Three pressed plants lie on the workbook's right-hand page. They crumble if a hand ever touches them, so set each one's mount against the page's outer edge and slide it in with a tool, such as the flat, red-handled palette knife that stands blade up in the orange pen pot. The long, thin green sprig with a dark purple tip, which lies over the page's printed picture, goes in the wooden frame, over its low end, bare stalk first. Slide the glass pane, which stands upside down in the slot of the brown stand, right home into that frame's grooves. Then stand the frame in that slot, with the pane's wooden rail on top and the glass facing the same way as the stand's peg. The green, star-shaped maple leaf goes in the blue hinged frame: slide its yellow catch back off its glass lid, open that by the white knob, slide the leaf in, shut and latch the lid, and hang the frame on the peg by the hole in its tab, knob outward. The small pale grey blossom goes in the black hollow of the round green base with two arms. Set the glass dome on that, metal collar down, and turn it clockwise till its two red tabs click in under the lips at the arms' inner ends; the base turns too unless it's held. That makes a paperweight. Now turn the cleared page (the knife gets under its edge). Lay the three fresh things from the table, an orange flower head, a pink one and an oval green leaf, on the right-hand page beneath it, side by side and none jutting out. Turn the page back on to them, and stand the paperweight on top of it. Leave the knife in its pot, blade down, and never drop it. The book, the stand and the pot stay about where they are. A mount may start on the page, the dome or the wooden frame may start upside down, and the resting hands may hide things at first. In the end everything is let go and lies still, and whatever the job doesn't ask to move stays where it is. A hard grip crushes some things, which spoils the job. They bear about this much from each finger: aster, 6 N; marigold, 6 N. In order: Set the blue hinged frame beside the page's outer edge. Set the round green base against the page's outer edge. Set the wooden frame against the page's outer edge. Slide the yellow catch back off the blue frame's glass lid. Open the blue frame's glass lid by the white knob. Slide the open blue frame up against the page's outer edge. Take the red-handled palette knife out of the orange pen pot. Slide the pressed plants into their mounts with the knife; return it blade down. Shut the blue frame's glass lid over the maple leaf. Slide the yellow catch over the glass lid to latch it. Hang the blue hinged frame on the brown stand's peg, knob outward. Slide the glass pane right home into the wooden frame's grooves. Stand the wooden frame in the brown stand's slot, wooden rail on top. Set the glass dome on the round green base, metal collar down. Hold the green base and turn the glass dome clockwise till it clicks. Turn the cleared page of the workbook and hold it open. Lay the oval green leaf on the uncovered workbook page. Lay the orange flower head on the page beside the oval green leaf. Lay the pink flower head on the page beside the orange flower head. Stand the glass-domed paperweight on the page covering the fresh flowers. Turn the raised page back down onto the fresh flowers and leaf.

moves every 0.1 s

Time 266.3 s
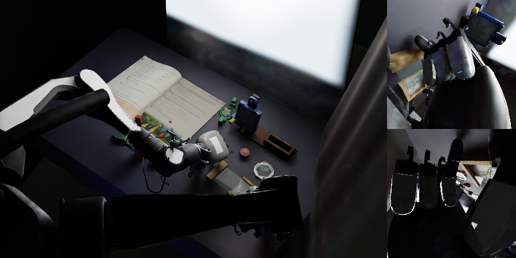C551 R555773388486599510440500420035 L510772432515598484577499564032

R496504499499496499474 L496505496504502505477
R497503498499498499486 L497504497502501503487
R498502499 L499502498
L499502500
L499501501
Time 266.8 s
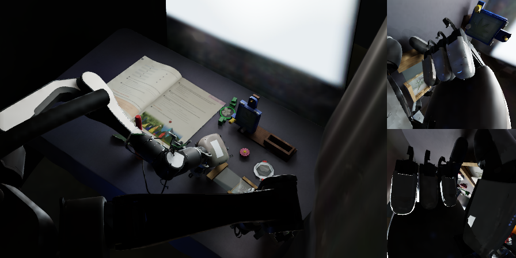C551 R554773388487599509442500419015 L509773431511598486578500562014

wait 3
R497500502 L502501499
R495500505 L505500496
R494500505 L505500495
R493500506 L506500494501501500500
R492500506 L506500495
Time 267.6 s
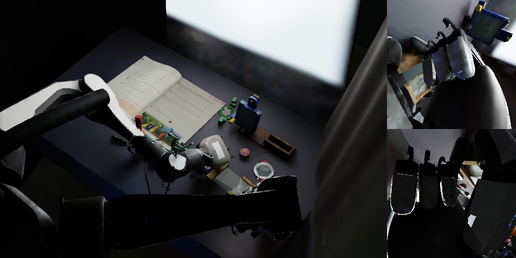C551 R553773389488599508442500419015 L510774430510599488578500563014

R493500506 L507499494
R492501507 L507499493
R491501507 L507500492
R490502507 L506501492
R488502507 L507501491
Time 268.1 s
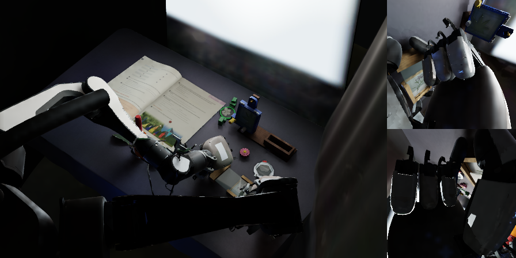C551 R553773391490599509441501419015 L512773430510599490577499563014

R487503507 L508501490
R487503507 L507500490
R486503507 L507501490499501500500
R485504507499499503500 L507501489
R485504506500499503500 L507501489
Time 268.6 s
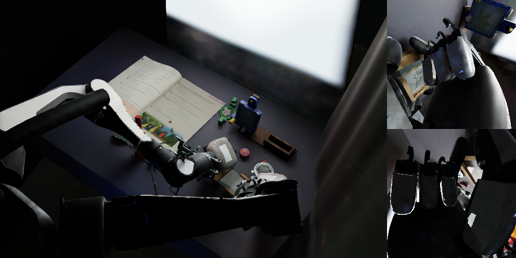C551 R551772393491599509440502420015 L515773428510599490577498563014

R486504505500499504500 L504502491
R487505503499498504500 L502502493
R488505502499498503500 L501502494
R489505501499499503500 L501502494
R489505500499499503500 L501502494
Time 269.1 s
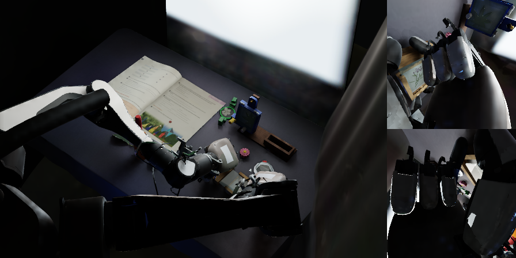C551 R550772394492599509441502420015 L516773427511599490577498563014

R489505501500499504500 L501502495
R490505501500498503500 L500502496
R492504500 L500502496
R500500500500500500500 L500500500
R500500500
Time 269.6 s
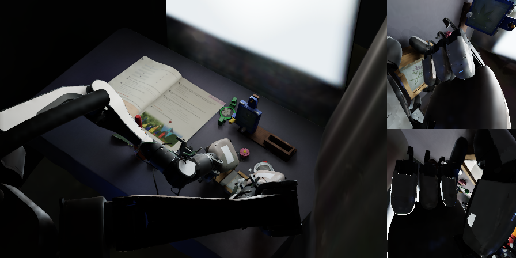C551 R550772395491599510441503419015 L516773427511599490578498563014

hold
hold
hold
R499501497501504503500 L499501504499496499500
R499502494502508505500 L499501507498493498500
R500501495501506503500 L499501505498494498500
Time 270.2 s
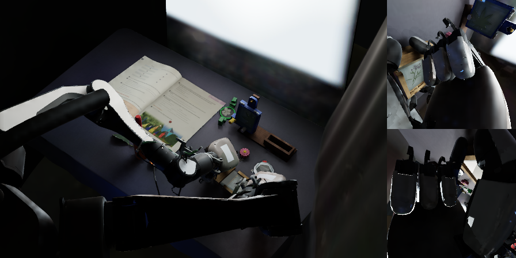C551 R549773394487598513436501423015 L516773426513598487575499566014

R501502495500504502500 L499502505499496499500
R503502496501504502500 L499503506500496500500
R504504496500503501500 L498504505
R504505497 L498504504
R504503498 L499503503
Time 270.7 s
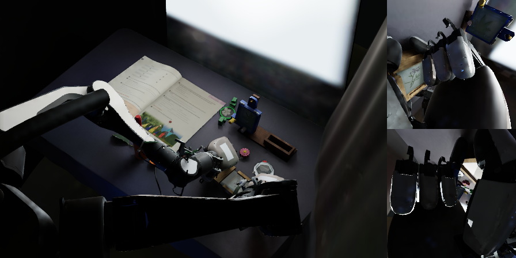C551 R548773394485598514433501425014 L516774428514598486573499569014

R502503498 L499501502
R502503497
R502503497
R502503497
R502503497
R502503497
R502503497
R502503497
R502500497 L502498499
R501498498 L503497498
R501498499 L505497496
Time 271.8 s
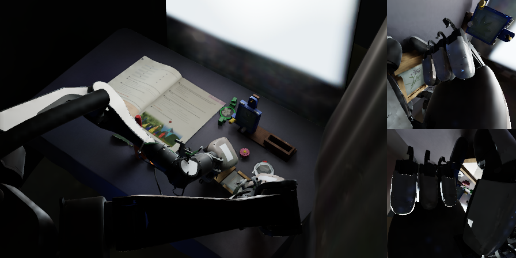C551 R548773394485598514433500425014 L516775428514598487572499569014

R502499500 L507497494
R502499499 L506497496
R501499500 L507498495
R500499501 L507498494
L507498495
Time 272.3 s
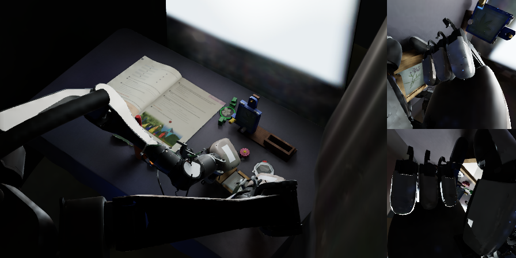C551 R548773394485598513433500426014 L517774427513598488571499570014

R499499502 L508498493
R499499502 L510498491
R499499501 L509498491
R498500502 L509498489499502498500
R497500503 L509499489
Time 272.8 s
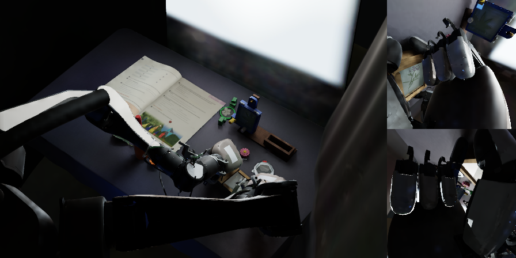C551 R548773394485598513432500426014 L519774426514598489571498571014

R497500502 L508499490
R497500503 L509498491
R496500504 L509498490
R496500503 L509499489498502499500
R496500503 L509499490498503498500
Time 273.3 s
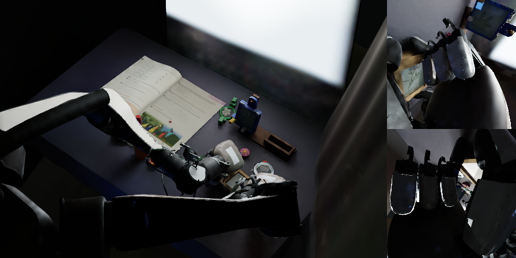C551 R548773394486598512432500427014 L519774425513599490570498571014

R496500503 L508498490497503498500
R496500503 L508498490497503498500
R496500503 L508499491497503498500
R497500503 L508499491497503498500
R497500503 L508499491498503498500
R497500502 L508499491498503498500
R497500502 L508499490497503498500
R497500503 L510498488497503498500
R497500503 L510498489498503498500
R497500503 L509499488497503498500
R497500503 L509499488497503498500
R496500503 L509498488497503497500
R496500503 L509499488497503497500
R497500502 L509499489497503497500
R497500502 L509498489497503498500
R496500502 L509498489497503498500
R496500503502499502500 L510498488495503496500
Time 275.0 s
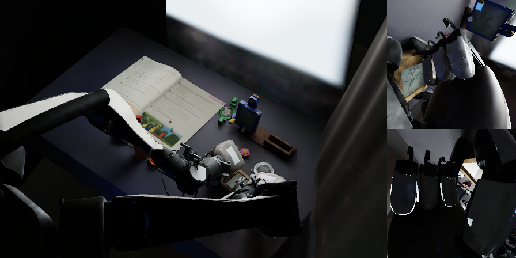C551 R548773394486598513432500427014 L519774426512599490569498572013

R495500504503499503500 L511498486494503494500
R495500503503499503500 L512498485493504492500
R495501502503499504500 L513498484492505492500
R495501502503499504500 L514497483492505492500
R495501502503498504500 L515497482492505492500
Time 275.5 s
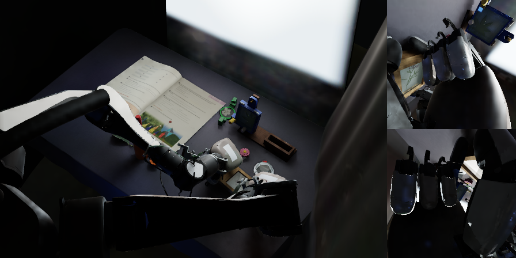C551 R548773395483597519431502428014 L519775426519597484568499574013

R495501501501498503500 L514497481493505494500
R495501500 L514497481494506495500
R495501500 L514497481495506495500
R495501500 L513498481495505496500
R495501500 L514498481496506496500
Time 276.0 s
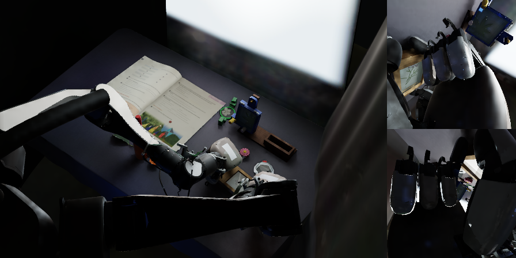C551 R548773396482596519432502427014 L520775426520596483568499574013

R495501500 L514498481496506496500
R495501500 L513498481495505496500
R495501500 L514497481495505496500
R502492495 L507495490497504497500
R508483490500499500500 L500494499499502498500
R521475497501500499500 L496481503499501499500
R536471505503501497500 L494467506501500500500
R552474512505503494515 L504469506500500497520
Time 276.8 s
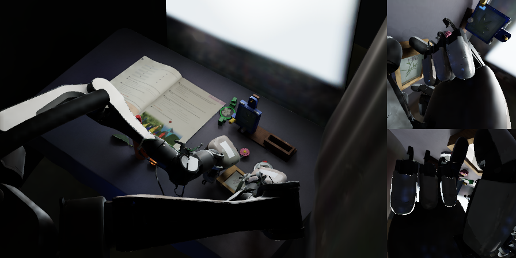C551 R546768398472594520437497423014 L518769424520596479570501572014

R561480512505504492515 L511481503498500494520
R559484509504504492510 L511491502497500495513
R557486510504504492518 L509494501497501496530
R556487511504504493517 L512492500497501496527
R552488511504504493513 L511492501498500496520
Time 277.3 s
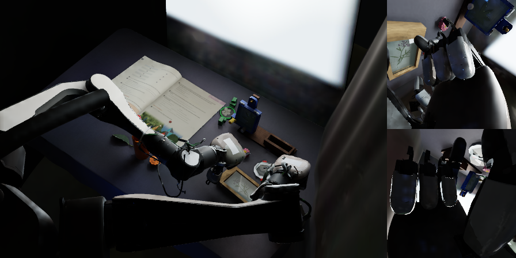C551 R563764406475593526437505423028 L523766422526593473571501570039

R553488511504503493520 L513490501497500495533
R552488511505503494518 L513491501497501495529
R551488509504504494513 L512491501498501495521
R541489504503504493509 L508493504500500497513
R536489503503503494518 L507493505500500498529
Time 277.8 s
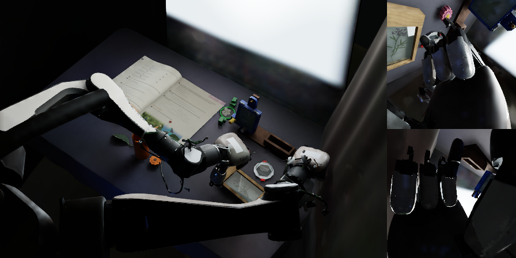C551 R576762412477592531437510423042 L527765420530589467572501569068

R534489503503503495517 L507493504499500497526
R533490502502503494513 L507493503499500497519
R532488501502503494509 L506494504500500498512
R529488500503503495506 L506493504500499498508
R528489499503503495505 L506493504500499498506
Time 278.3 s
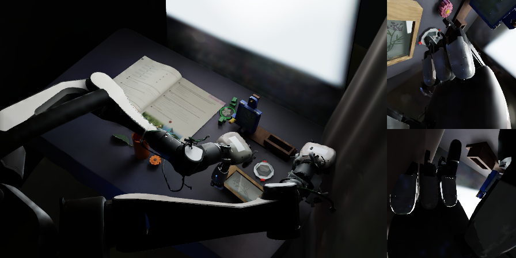C551 R581762416476591533437512423053 L529764419532588465572501569086

R527489498502503494505 L505494504501500498505
R527489497502503494505 L505494504501500498500
R526489498502503495500 L505495504
R525488497502503495500 L504495504500499498500
R522488496502503495500 L503495505
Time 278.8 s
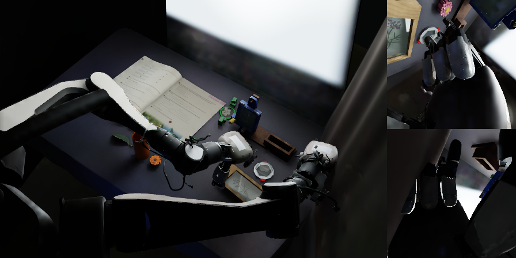C551 R584762417477591534438513423053 L529764419534587464572501569087

R520489495502503495500 L503495505
R519489495502503495500 L503495504
R519489495502503495500 L502495504
R519489494502503495500 L502496504
R515491495501503496500 L501497502
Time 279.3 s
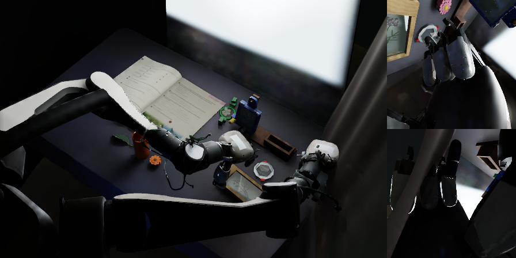C551 R587760417480591536437515424053 L530763419534587464572500569087

R511494496
R505496498
R502499499
hold
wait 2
L500508502
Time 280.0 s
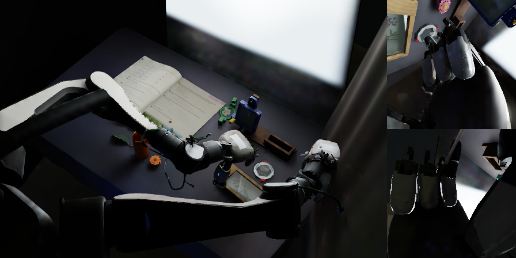C551 R589759416482591536436517425053 L530762419535586464572500569087

L500515503
L500517503
L497517502
L498514499
L500510497
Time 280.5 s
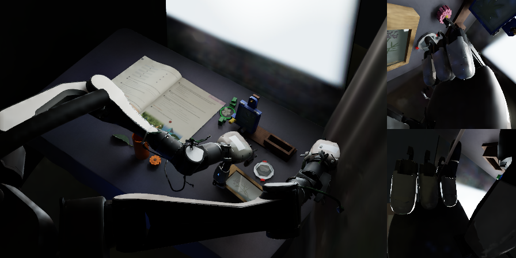C551 R589759416482591536436517425053 L530768422536587465571499570087

L500509498
L500510498
L499511498
L499510498
L499507498500501501460
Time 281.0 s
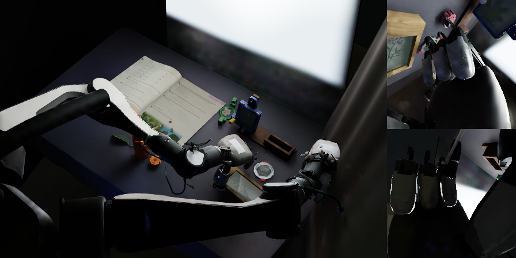C551 R589759416482591536436517425053 L530771422536587465571499570084

L499504498500500501460
L499502498500500501460
L499502498500500501460
L500501498500500500460
L500501498500500500460
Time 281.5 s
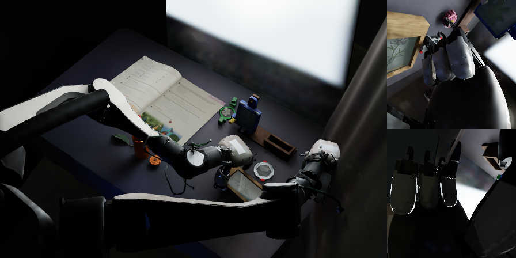C551 R589759416482591536436517425053 L531771422535587465572499570076

L500502498
L500502499
L499501499
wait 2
L499483500
L499466500
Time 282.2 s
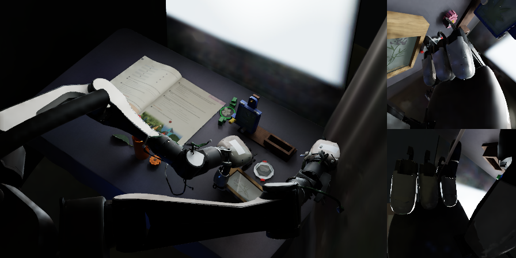C551 R589759416482591536436517425053 L529770421533587464572501570076

L501453500
L506445503
L510450508504505499490
L512458510506510501490
L515472512508514502490
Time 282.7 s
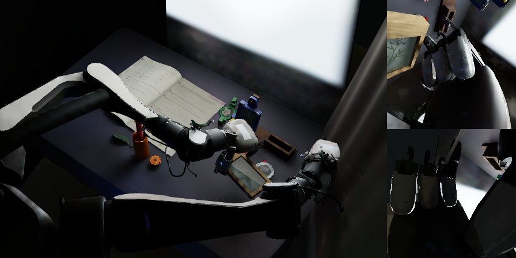C551 R589759416482591536436517425053 L532751422526591467579500562076

L518482512509515501490
L519488512509515501490
L518489513510516502490
L519487513511516501490
L519486511510515500490
